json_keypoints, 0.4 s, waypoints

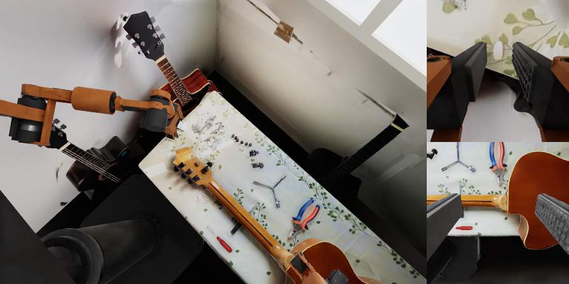R 377 -401 311, 24 2 -97, -1 -100 -2, 72. L 418 153 23, 0 0 -100, -93 -37 0, 26. Camera 318 -137 979, 17 17 -97, 70 -71 0
{"right": {"points": [348.3, -403.1, 427.3, 377.8, -354.9, 311.8, 377.1, -446.9, 310.0]}, "left": {"points": [417.8, 153.1, 143.4, 396.7, 144.3, 23.4, 439.1, 161.4, 23.4]}}

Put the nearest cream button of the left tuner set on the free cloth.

{"right": {"points": [348.1, -403.1, 427.2, 377.8, -354.9, 311.9, 377.2, -446.9, 310.0]}, "left": {"points": [417.8, 153.4, 133.4, 396.6, 144.2, 13.3, 440.1, 161.7, 13.5]}}
